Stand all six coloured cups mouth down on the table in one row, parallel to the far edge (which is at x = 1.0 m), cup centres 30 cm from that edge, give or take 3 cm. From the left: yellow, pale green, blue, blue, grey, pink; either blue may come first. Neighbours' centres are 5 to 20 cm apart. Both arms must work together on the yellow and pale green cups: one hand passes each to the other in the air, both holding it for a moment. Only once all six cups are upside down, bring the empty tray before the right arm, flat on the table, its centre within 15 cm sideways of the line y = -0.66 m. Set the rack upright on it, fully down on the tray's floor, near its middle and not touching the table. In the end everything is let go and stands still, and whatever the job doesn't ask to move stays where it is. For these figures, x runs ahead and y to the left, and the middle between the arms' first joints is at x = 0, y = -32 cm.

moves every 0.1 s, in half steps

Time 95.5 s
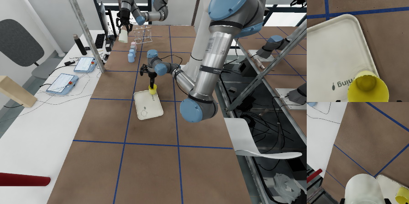C555 R435629513483577438582546535064 L498701438500600500510500599087

R424760558544554462490
R450698547534540472490
R462758582550550463490
R476700568539538473490
R490776612559552462490
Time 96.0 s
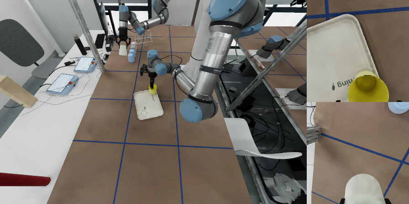C555 R425665523486591462595523519064 L498701438500600500510500599087

R499716593547540470490
R518748624558546467490
R521684597544534476490
R534684608549534476490
R536650594541526479490
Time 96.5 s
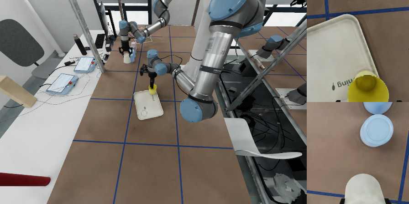C555 R427698539495599489600505502064 L498701438500600500510500599087

R529608570530518484490
R521570544520512491490
R513538522511506495490
R509520509506502498490
R507510503
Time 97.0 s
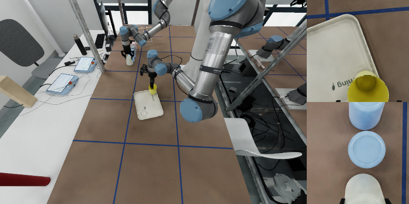C555 R429708546500600500600500496064 L498701438500600500510500599087

R504506499
R503502498
hold
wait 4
R498504501 L498512501
R498510501 L498524501
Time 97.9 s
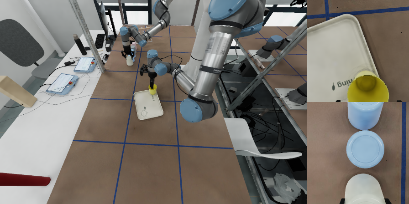C555 R430709546500600500600500496064 L498701438500600500510500599087

R498516504 L497536502
R498518504 L498540504
R500518503 L499544506
R500516503 L501546504
R501516502 L501548504
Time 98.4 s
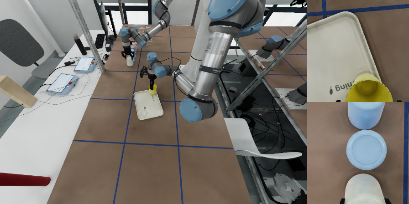C555 R430711546500600500600500496064 L497707438500600500510500599087

R501516502 L500550503
R500512500 L501540502
R500512500 L501540502
R500512500 L501542502
R500512500 L502538503
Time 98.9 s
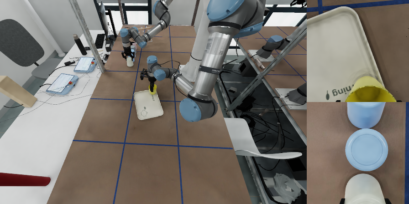C555 R430713546500600500600500496064 L497713438500600500510500599087

R498510501 L501532504
R498508501500502500524 L501522504500500500460
R498506501500502500524 L500512503500500500460
R500504500500502500524 L501506502500500500460
R500504500500500500524 L501502502
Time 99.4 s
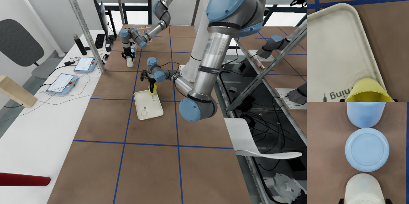C555 R430714546500600500600500496075 L497716438500600500510500600076

R500502500500500500520 L501498502500500500460
R501502502500500500505 L501496502500500500460
R501480502 L501476502500500500460
R500458500 L501456502
R509430491496498501500 L499430506505502504490
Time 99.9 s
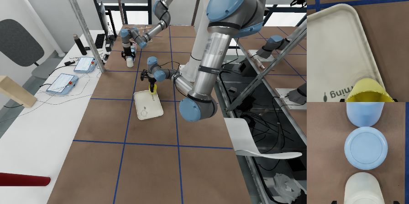C555 R430713546500600500600500496087 L498715438500600500510500600076

R514408485492496503500 L496410508511504509490
R525392473485490506500 L493398515524508517490
R533382460477484509500 L491388518535512526490
R542378451472480512500 L488384525543514534490
R549374444470476513500 L485380527548516537490
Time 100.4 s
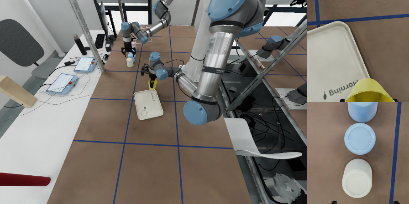C555 R434697540497600491600503502087 L496700441490599513515488598076

R553374439469474515500 L485380530552516539490
R555374435466474514500 L484378533552516539490
R555374435466472514500 L484378533553516538490
R556374434466472514500 L484378533553516538490
R556374434467472516500 L484376533555514537490
